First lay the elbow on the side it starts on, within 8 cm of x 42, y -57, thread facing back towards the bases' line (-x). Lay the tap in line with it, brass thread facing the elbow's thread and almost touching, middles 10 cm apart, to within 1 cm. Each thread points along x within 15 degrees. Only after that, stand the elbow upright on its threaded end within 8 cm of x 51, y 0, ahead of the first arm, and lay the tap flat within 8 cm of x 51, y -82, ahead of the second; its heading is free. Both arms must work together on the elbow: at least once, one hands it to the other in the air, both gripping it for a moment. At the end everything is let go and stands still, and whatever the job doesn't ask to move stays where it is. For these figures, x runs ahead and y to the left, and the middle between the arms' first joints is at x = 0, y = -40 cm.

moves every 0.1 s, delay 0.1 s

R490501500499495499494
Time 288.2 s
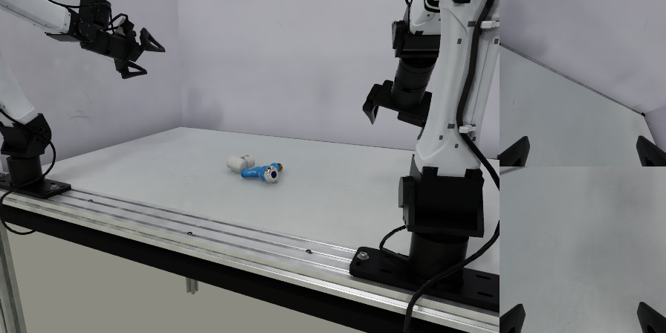C517 R579541452513575565585524454094 L432507534566531568568438462095

R480502500498491498494
R467502506497484497495
R457502511497479496500
R463501512497481496500
R463498516498480495500
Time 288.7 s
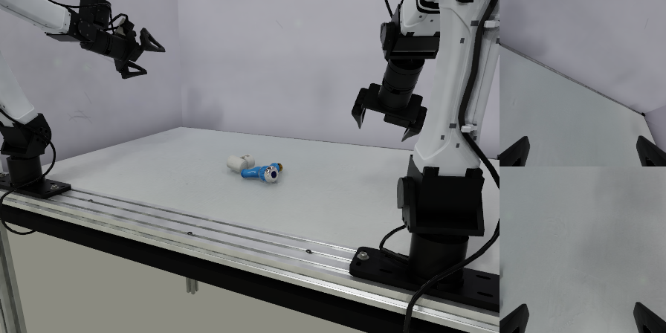C517 R568544452504578562592521467088 L432507534566531568568438462095

R463491520500479494500
R468487520502482495500
R464489521502480494500
R463491521501479494500
R468491520501481495500
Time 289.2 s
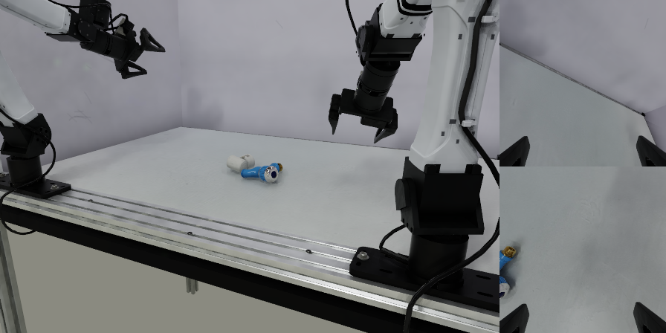C517 R556546457495581559598515487088 L432507534566531568568438462095

R464492521500480495500
R462492520500479494500
R466492519501481495500
R462493519500479495500
R462494519500478495500
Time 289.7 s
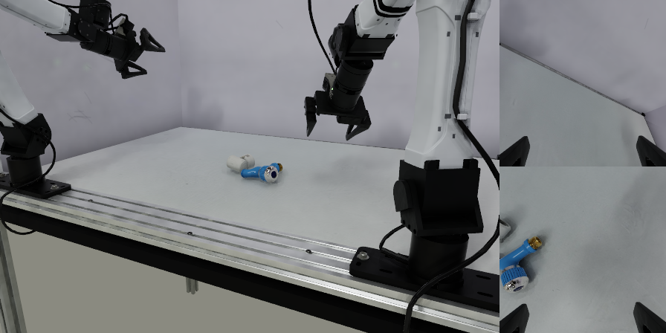C517 R543547462486583554599510510088 L432507534566531568568438462095

R468493519500481496500
R462494519500479496500
R460496518499478495500
R466494516500481496500
R462495517500479496500
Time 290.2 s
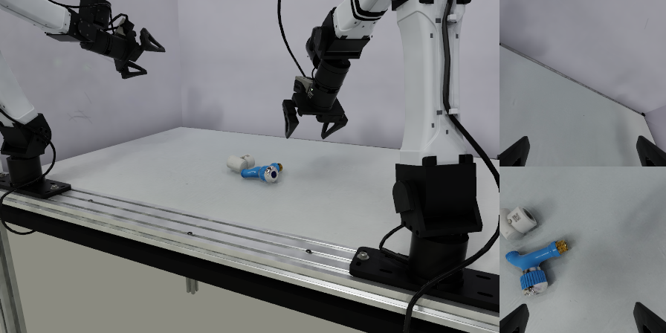C517 R529548469479586547595505532088 L432507534566531568568438462095

R461497516499478496500
R467495516499481496500
R462497517499479496500
R461499514498477495500
R469497512499481497500
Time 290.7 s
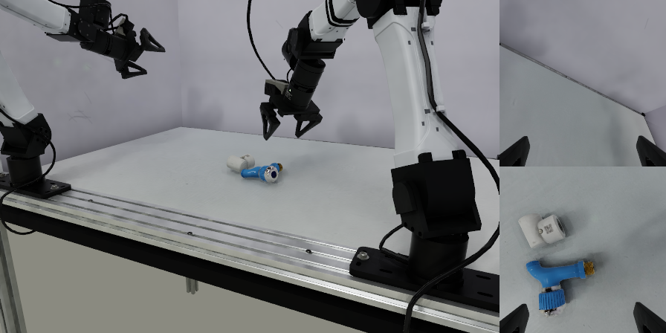C517 R516550477473588539584502554088 L432507534566531568568438462095

R468498511498481497500
R470500507497481497500
R475496509498485497500
R475498508499487498500
R478500503498490498500
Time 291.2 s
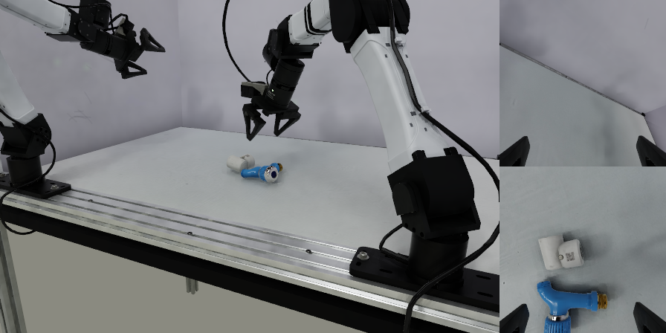C517 R508552481471590532575500566088 L432507534566531568568438462095

R479498506499492499500
R481497506499493500500
R484498505499495500500
R487497505500497500500
R488497505
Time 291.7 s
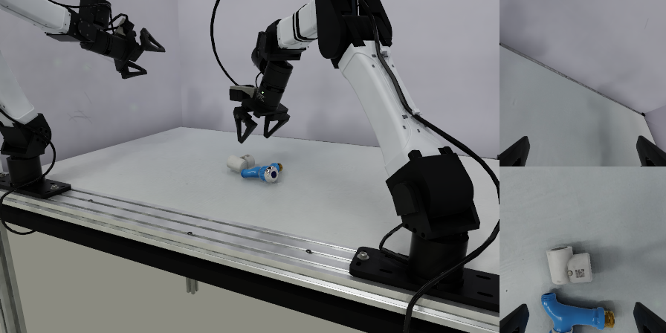C517 R503553484471591529571500570088 L432507534566531568568438462095

R487497505
R488496506
R492495506
R497493505
R499493503
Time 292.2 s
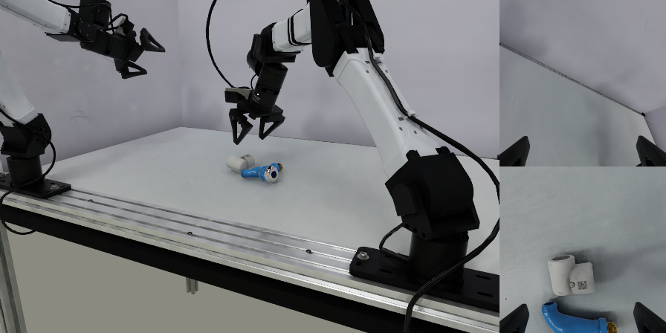C517 R500555485470591529570501571088 L432507534566531568568438462095

R499492503
R498493503
R498493503
R498493503
R498493503
R498493503
R498493503
R498493503
R498493503
R498493503
R498493503
R498493503
R496496499503497500500
R493499496504495501500
R491512494502493500500
R488518493501491500500
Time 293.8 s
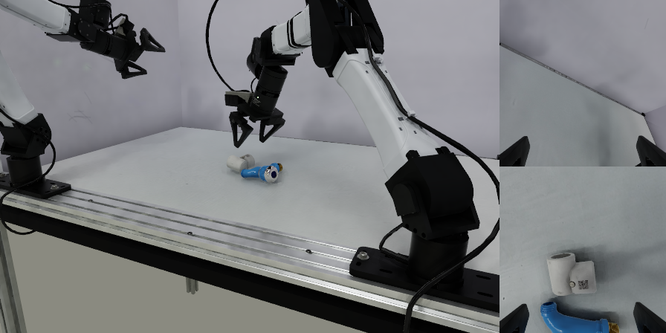C517 R501560483472593525570502572088 L432507534566531568568438462095

R480512505504490501500
R476514512506490502500
R479515513505492502500
R481515513504494502500
R483508514505496503500
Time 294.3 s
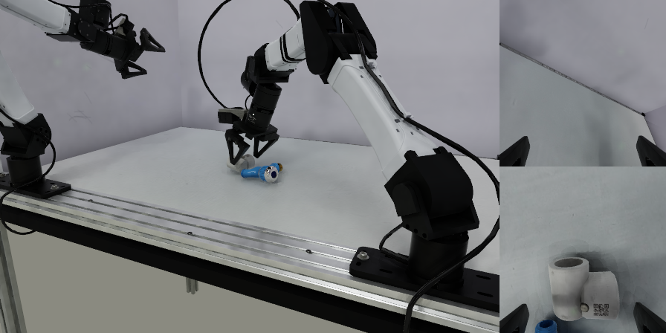C517 R497569482472593522564501577088 L432507534566531568568438462095

R484500516506497504500
R484499514506498504500
R485499512505498503500
R486500510504498503500
R487498509504498503500
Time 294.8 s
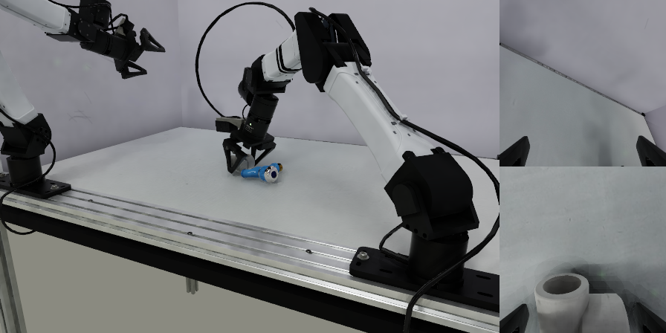C517 R495573485471593523563500577088 L432507534566531568568438462095

R491496507503499502500
R495497504
R497497502501499501500
R497497503
R497497502
R497497502
R497497502
R497497502
R497497502
R497497502
R497497502
R497497502
R497497502
R497497502
R497497502
R498497502
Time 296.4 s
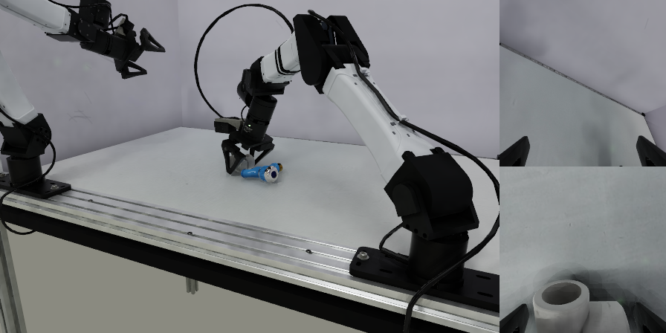C517 R495573485470592524563500577088 L432507534566531568568438462095

R498498502
R499499501
R499499501
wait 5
R499499501500500500460
R500499501500500500460
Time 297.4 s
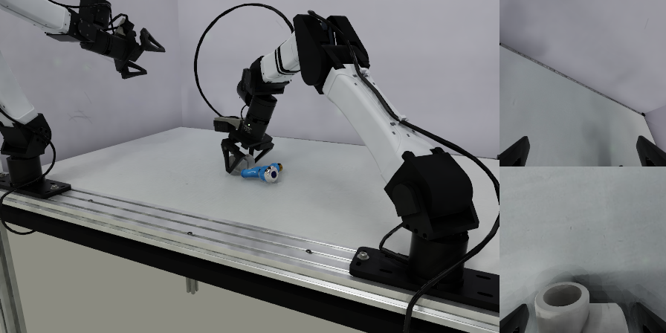C517 R494572486469592525563500578074 L432507534566531568568438462095

R500500500500500500460
R500501498500500499460
R500500498500500499460
R501500498500500499460
R504491496
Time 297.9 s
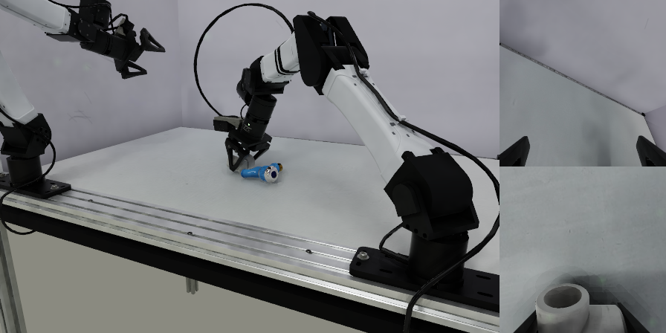C517 R494572486469592525563500578057 L432507534566531568568438462095

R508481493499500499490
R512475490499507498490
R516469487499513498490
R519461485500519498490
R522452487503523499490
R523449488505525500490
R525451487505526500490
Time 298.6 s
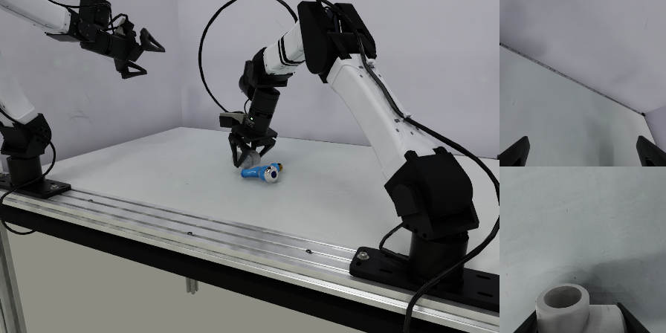C517 R499566481475593526573501568057 L432507534566531568568438462095

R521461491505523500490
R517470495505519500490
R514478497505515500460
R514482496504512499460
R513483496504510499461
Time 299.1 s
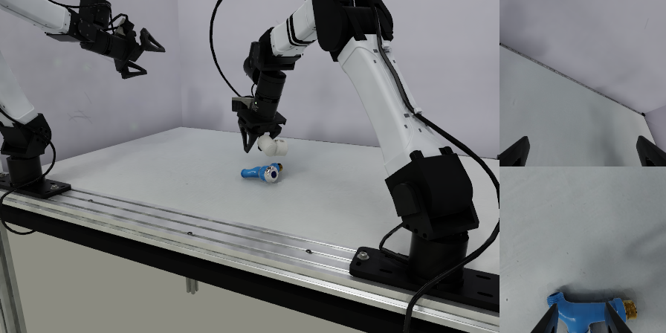C517 R504559478480593531584500554015 L432507534566531568568438462095

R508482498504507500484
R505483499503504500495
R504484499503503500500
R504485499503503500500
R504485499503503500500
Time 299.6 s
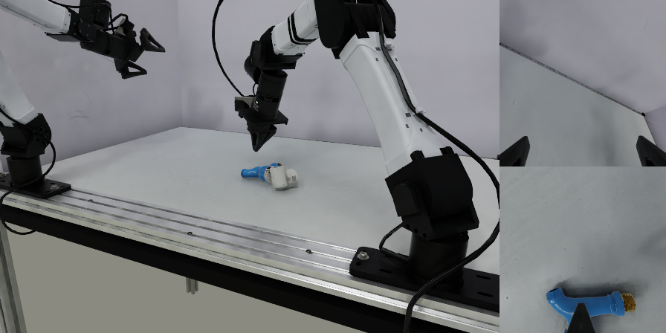C517 R504559477481593531586500552000 L432507534566531568568438462095

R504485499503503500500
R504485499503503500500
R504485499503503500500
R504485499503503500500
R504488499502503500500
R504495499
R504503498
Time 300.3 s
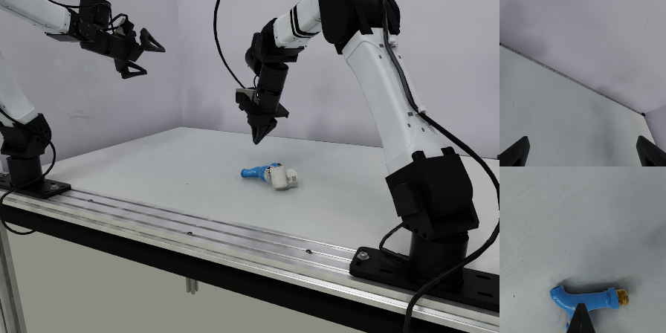C517 R504553478480592535587500550000 L432507534566531568568438462095

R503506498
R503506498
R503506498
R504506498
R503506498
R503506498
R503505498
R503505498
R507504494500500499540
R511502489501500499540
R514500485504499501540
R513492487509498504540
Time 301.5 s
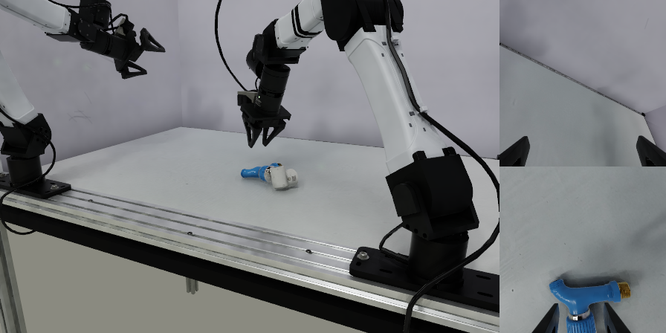C517 R507556473481593532587500549042 L432507534566531568568438462095

R511488489514498506540
R510487491516497507531
R511488493517497507512
R511490494518497508505
R511491493518497508500
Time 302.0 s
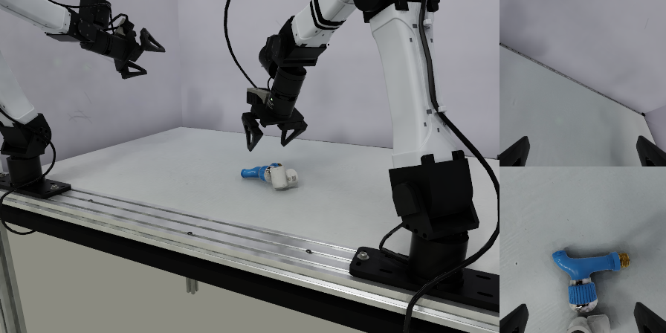C517 R512553464477587544587498550089 L432507534566531568568438462095

R511491491519496509500
R511489490520496509500
R511488489521496509500
R511488488521496509500
R511488488522495509500
